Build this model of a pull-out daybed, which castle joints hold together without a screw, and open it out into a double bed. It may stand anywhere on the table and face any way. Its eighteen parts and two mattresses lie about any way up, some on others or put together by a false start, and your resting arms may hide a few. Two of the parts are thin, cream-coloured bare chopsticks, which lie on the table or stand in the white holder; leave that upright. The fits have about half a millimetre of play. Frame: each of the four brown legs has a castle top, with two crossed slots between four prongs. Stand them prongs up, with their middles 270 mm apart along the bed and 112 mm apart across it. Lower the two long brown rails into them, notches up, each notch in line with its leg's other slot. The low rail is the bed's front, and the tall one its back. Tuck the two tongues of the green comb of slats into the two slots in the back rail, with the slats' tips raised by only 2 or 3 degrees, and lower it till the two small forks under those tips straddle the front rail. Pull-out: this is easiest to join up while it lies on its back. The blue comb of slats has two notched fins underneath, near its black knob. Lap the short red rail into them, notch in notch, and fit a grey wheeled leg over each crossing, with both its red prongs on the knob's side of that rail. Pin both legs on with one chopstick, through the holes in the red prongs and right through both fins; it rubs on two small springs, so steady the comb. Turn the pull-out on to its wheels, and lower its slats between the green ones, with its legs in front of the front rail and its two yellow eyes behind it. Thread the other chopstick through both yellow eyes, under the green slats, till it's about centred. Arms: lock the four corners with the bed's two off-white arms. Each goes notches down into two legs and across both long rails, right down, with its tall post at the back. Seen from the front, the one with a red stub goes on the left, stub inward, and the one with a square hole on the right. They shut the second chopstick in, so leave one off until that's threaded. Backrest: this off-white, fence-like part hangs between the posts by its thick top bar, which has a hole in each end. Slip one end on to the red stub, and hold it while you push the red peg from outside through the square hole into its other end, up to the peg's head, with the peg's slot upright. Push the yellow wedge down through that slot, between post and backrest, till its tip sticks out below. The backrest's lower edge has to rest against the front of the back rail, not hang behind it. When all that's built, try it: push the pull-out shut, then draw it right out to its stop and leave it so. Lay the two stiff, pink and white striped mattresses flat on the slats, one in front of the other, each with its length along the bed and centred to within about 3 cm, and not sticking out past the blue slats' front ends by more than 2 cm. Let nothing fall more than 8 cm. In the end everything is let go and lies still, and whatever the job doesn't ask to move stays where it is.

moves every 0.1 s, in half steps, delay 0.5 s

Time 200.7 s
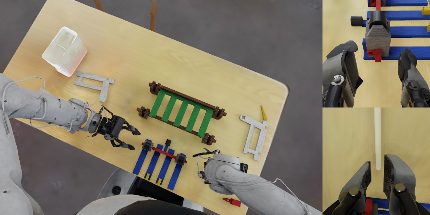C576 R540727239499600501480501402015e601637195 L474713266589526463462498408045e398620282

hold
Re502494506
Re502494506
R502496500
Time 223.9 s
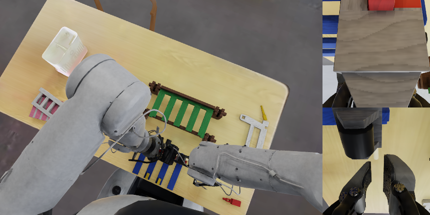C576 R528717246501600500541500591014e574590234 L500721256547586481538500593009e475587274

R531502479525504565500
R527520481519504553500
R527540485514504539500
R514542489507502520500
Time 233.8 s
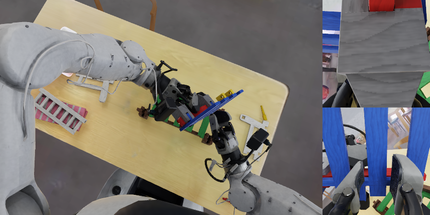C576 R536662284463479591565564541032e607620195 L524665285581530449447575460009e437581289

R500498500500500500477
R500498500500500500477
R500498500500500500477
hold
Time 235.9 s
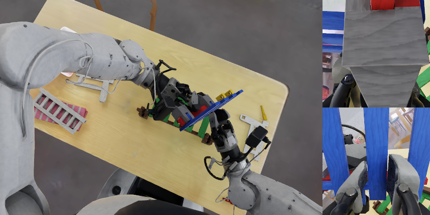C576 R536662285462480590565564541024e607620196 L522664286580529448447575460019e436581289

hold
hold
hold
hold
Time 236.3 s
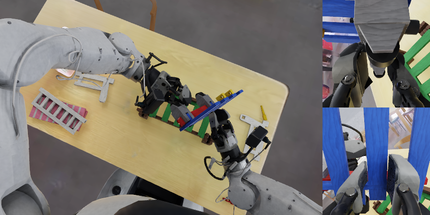C576 R536662285462480590565564541024e607620196 L516662290581530449447575460019e432579289

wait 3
L495502512
L487502523
L470506543498498502500
L455510556496496502500
L444524543482484505540
L439536519468472508540
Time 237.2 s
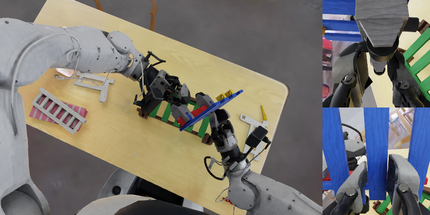C576 R536662285462480590565564541024e607620196 L516661290580530448447575460019e431580289

R496500498492502496490 L435556485450462508540
R492502496484502493490 L438566465438454511540e424548498
R479502489467504486490 L438576453435452513540e422552494
R473504485455506480490 L440570455434452511540
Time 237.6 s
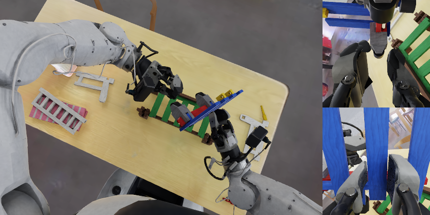C576 R536662285462480590565564541024e607620195 L506664300583527452448570450041e425584290

R463498482449504480490 L444568455436454511528
R463498482447506478490 L444566457440456511515
R461500482447504477490 L458550464456468508505
R455506482447502477490 L471536473470478505500
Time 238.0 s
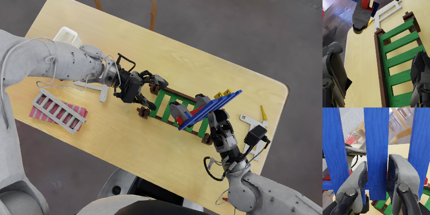C576 R535664284465495593571564530024e608616194 L495675296593519469464543417091e415591290

R455518484447504477490e471480573 L487516487486490503500
R453526486449504478490e456484590 L496508492494498502500
R453544486447504478490
R459556486447504477490
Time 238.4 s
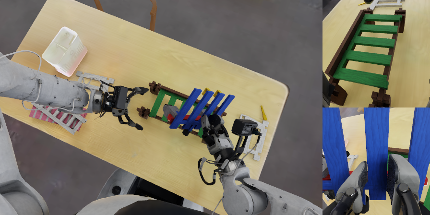C576 R529668280475544586583556496024e608607197 L485687288598517492491503400119e405599288

R459572488447506477490
R461588488447506477490e381448610
R472588493457504478490e382452592
R484584497465504480490
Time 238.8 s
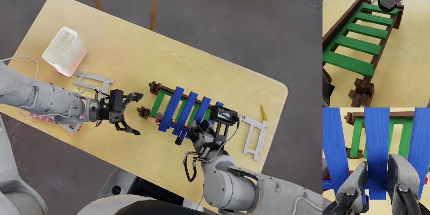C576 R522676276489578562590534473024e598601214 L483689287598518494494498400119e403600287

R492574496477504487490
R494562496486502493490e443500529
R498542494492500496490e455482518
R502522502
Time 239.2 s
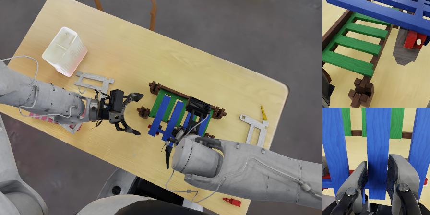C576 R515691273502594534592511463023e583598229 L483689287598518494494498400119e403600287

R504510504
R502506498e490492502
R500504496e492492502
hold
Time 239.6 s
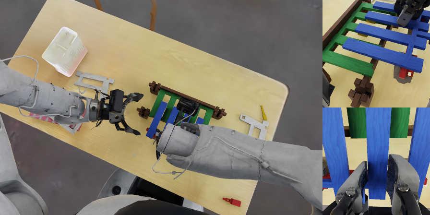C576 R513703272508597522592501461023e570597237 L483689287598518494494498400119e403600287

hold
hold
hold
hold
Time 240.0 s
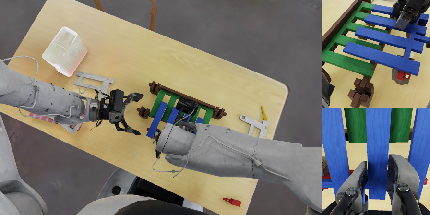C576 R514704273509597523592501460023e567595238 L483689287598518494494498400119e403600287

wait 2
R500502500
R500502500
R498502498502498502490e478470503
R498504498e468460504
R504500500500496498490
R504500502
Re482482501
Re484482501
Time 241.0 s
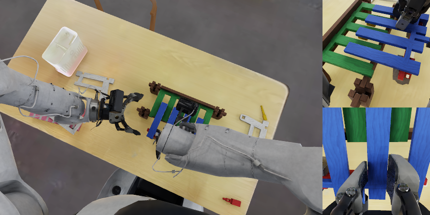C576 R513705272508597523592502461023e565593238 L483689287598518494494498400119e403600287

R504498504
hold
hold
hold
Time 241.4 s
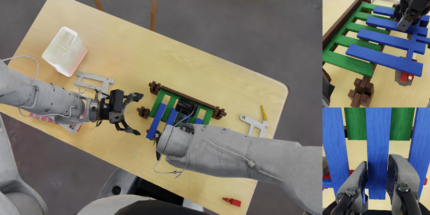C576 R513705272507597522592502462023e562589239 L483689287598518494494498400119e403600287

R500502502
R500504502
R500506500e480486503
R500508498e476486503
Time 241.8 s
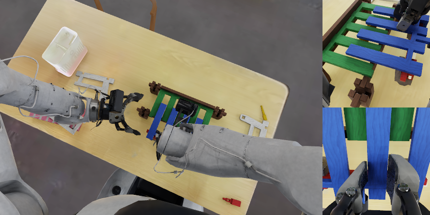C576 R513705272508597523593501462023e560587239 L483689287598518494494498400119e403600287

R504506502
R502506502
R500506500
R500506498
R500504498
Re490496500
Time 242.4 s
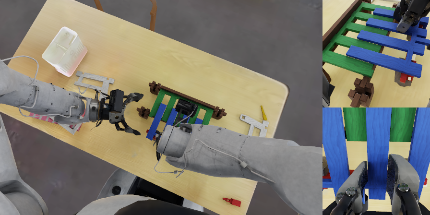C576 R514706272508597523593501462023e558586239 L483689287598518494494498400119e403600287

Re490494500
hold
hold
hold
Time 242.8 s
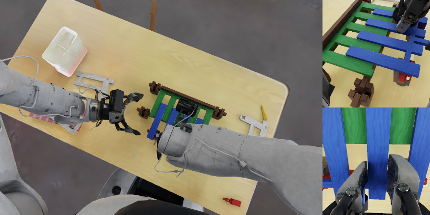C576 R514707272508597523593501462023e557586239 L483689287598518494494498400119e403600287

hold
R500502502
R500504500
R500504500
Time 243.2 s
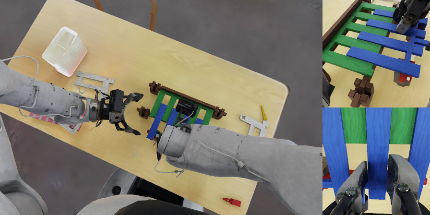C576 R514707272508597523593501462023e556586239 L483689287598518494494498400119e403600287

R498504498
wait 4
R500502500502498500514
R500502500502498500511
R500500498500500500509
hold
hold
hold
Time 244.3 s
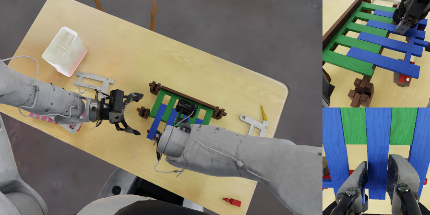C576 R514708272508597523593502462024e556586240 L483689287598518494494498400119e403600287

R500494496
R500486494
R498466492
R498452490
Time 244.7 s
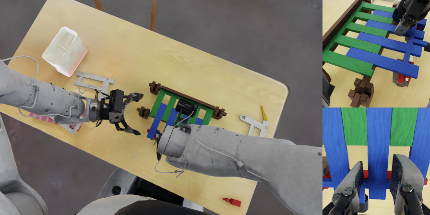C576 R514708272508597524593502462033e556586239 L483689287598518494494498400119e403600287

R496454494
R496462496
R498478498e494476492
R500492500e492484496
hold
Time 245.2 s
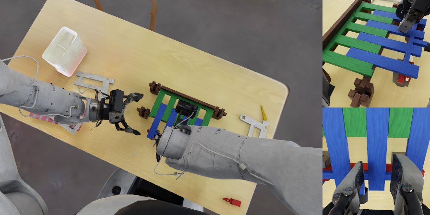C576 R513702270508597523593501462033e557583238 L483689287598518494494498400119e403600287

hold
hold
hold
L485498513504492502460
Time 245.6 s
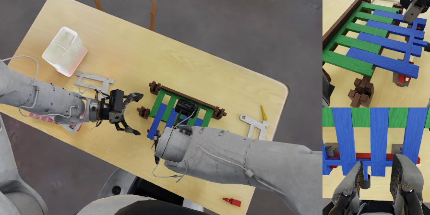C576 R512698270508597524593502462033e557578237 L483689287598518494494498400119e403600287

L471496527506486504460
L440494553510470508460
L419490572516460509460
L402488583519454511460
L400486587521452511462
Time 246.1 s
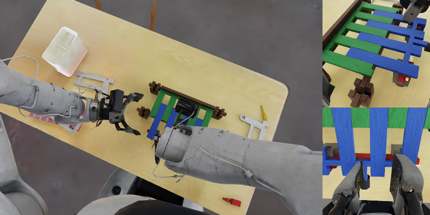C576 R513698270508597524593502462033e557578237 L483689288598519495495499400108e401599286

L398484587521450511478
L398486587521450513490
L398484587521452513500
L400484587521452511500
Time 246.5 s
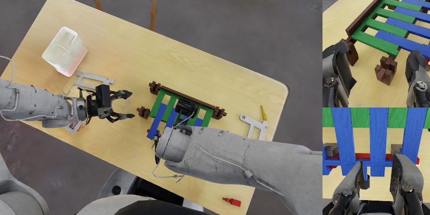C576 R513698270508597524593502462033e557578237 L468688301594524522520510402048e391596280

L398484587521452511500
L398486585521452513500e481508479
L398486587521452513500e487512487
L402488585521454513500
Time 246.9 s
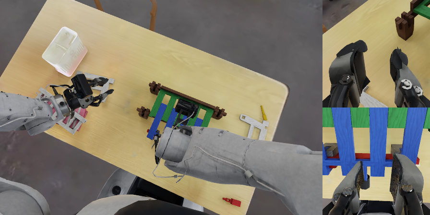C576 R513698270508597524593502462033e557578237 L447685319578527556550527418026e379593271

L420492576516462509500
L441498569512470507500
L472500551506484506500
L496502532504496504500
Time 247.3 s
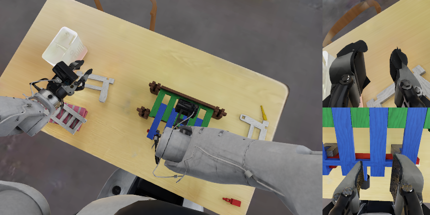C576 R513698270508597524593502462033e557578237 L427682336551522583572542444026e374594266

L499502516
L500502506
hold
hold
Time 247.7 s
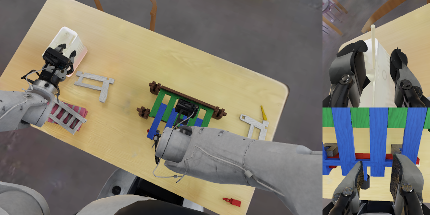C576 R513698270508597524593502462033e557578237 L414681351530517594579551466026e375597267

hold
hold
L500500508
L505500516
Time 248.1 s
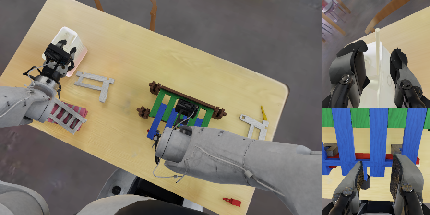C576 R513698270508597524593502462033e557578237 L414682352530516594579551466026e377598269

L511502527500500502500
L514504537
L514506537
L510506532
L505506520
L503504512
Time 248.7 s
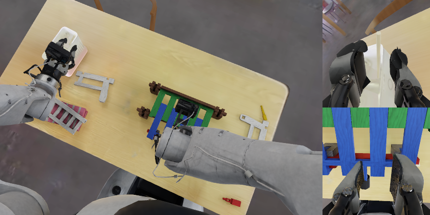C576 R513698270508597524593502462033e557578237 L415682355530516594579552466026e379598271

L500502504
hold
L500500500500498500474
L500502500500498500474
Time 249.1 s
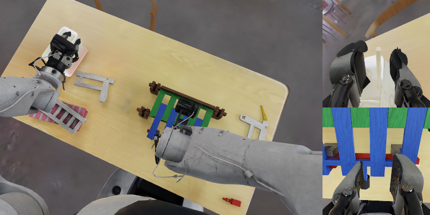C576 R513698270508597524593502462033e557578237 L417682361530516594578552466026e382599274

L500502500498500500486
hold
hold
hold
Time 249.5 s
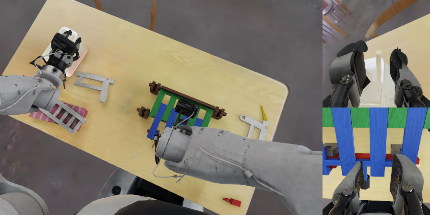C576 R513698270508597524593502462033e557578237 L417683362529516594578552467015e383600275

L502496496
L504492496
L512476493
L516460491
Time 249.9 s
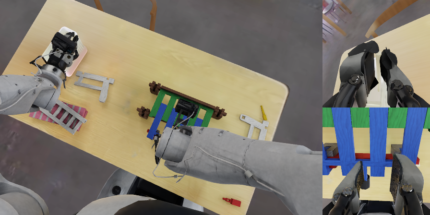C576 R513698270508597524593502462033e557578237 L417683362529517594578552466003e383599275

L525440487
L531428484
L539412482
L543404478
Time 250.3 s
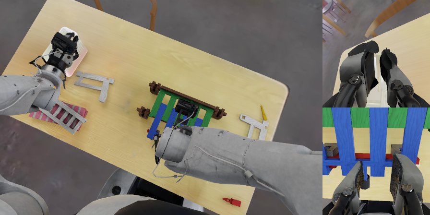C576 R513698270508597524593502462033e557578237 L418681361529518594578552466003e381597274

L547400478
L547400478
L537420484
L525444489e514454493
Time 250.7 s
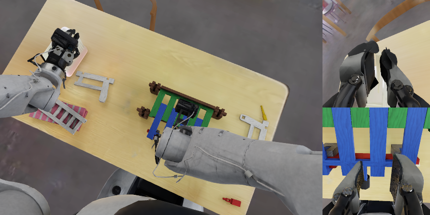C576 R513698270508597524593502462033e557578237 L424669358529519594578553465003e377590268

L510474494
L506488498
hold
hold
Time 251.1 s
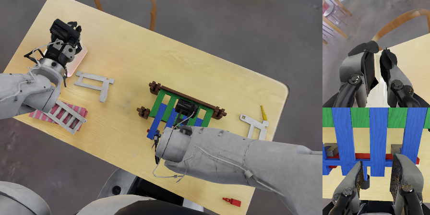C576 R513698270508597524593502462033e557578237 L432652353529517594578552466003e376580263

hold
R510500504502488502467 L500480500
R520500507506476504467 L500462500
R545498512514456505479 L502426502
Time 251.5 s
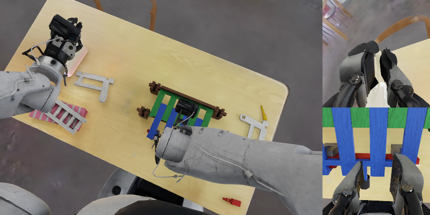C576 R513698270508597524593502462033e557577236 L433649353529517594578552466003e377574262

R561498515518440505500 L500402502
R577500512520432505500 L486422511494488494498
R581500516522428507500 L473462517483476487498
R587500516520428505500 L463528518469464477498
R587500518522428505500 L459568520461456472498e491532520
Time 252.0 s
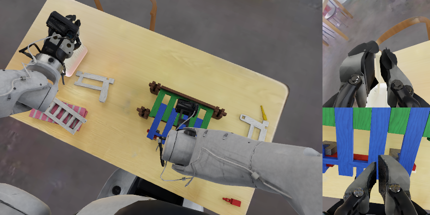C576 R515698272499595530598507482000e561575234 L433643352529518594579551466003e378569260

R587500524524428505500e557516475 L458600506454452466498e487550531
R587502524524428507500e561532481 L466606494454452464498
R579512522520436507500 L479608477454452462498
R575522518518440505500 L488604469456452462498
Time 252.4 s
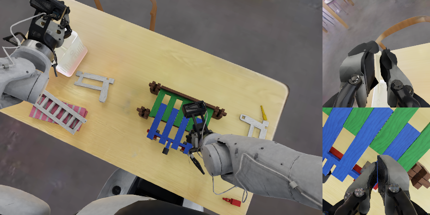C576 R528697274474589537592512537000e571571228 L428636355516528595588540473003e379563255

R551546514514458505500 L502598456456454460498e501544524
R535570512508478502500 L508594450454454458498e509526526
R504576504502490502500 L522580447458454458498
R492568504e505566514 L529574445458454458498
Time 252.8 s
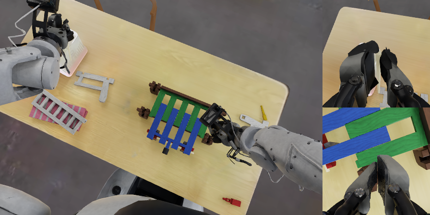C576 R543697278450581531559506581000e579576225 L420657354495558581599511499003e376573260

R484544505e504542508 L539564442458454456498e513510519
R484522505 L545552446460454456498e515504517
R492506504 L552536453464454456498
R496502502 L556528459464454456498
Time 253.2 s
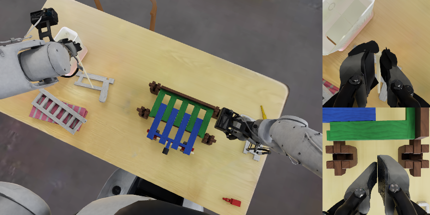C576 R550708280442578525540501592000e583588228 L422676343493583555593486533003e376581264

L553524469468456457498
L549524478472460461498
L531548486483474475498
L516570495491486486498
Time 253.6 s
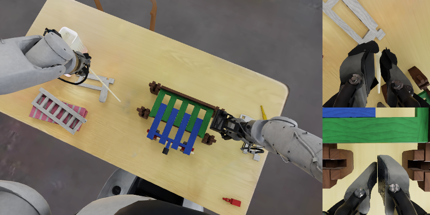C576 R547714281441577524539501592000e583594229 L432688330510596527569474568003e377584267

L504588494494494496498
L500594494
L506572492
L513550487
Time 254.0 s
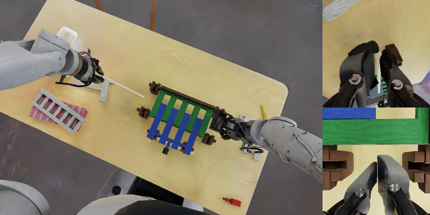C576 R547714281441577524539501592000e583594229 L443693325531594514540473588003e380587270

L518522491
L514508493
L508500498
L504500498
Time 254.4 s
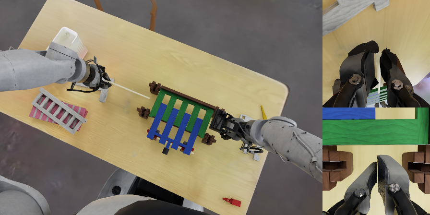C576 R547714281441577524539501592000e583595229 L445709324532594513537475589003e386590277

hold
hold
hold
R498500502 L502502500
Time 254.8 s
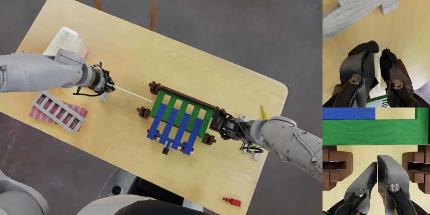C576 R547714281441577524539501592000e583595229 L448712323532594513538475589003e389592279

L506502498
R494500502 L516500493
R490500502 L525498489
R490500504 L535498484
R492500502 L539500484
R494502500 L539500482
R496500500 L539500482
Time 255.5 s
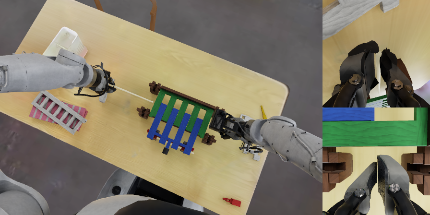C576 R547714281442577525540501592000e582595230 L449712322532594513537475589003e390592280

L539500482
L541500482
L535500482
L529500485
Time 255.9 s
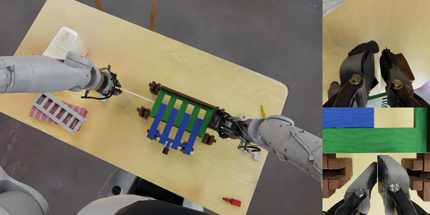C576 R545714282442577525539501592000e582595230 L456712319532594513537475589003e393592282

L520500491
L514500493
L508500498
L506500498
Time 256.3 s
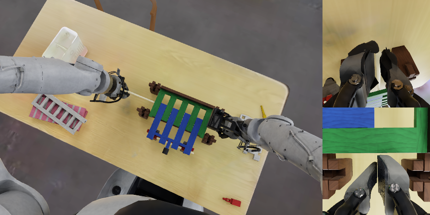C576 R545714282442577525540501592000e582595230 L463712316532594513537475589003e396592283

hold
hold
hold
hold
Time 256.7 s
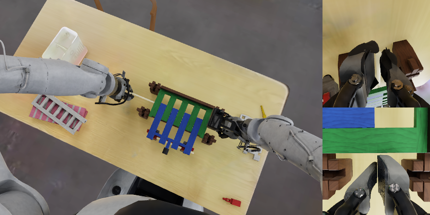C576 R545714282442577525539501592000e582595230 L466712315532594513537475589003e398593284

L502500498
R498500500
L504500496
R498500500 L506500496
L508500496
L508500498
L506500498
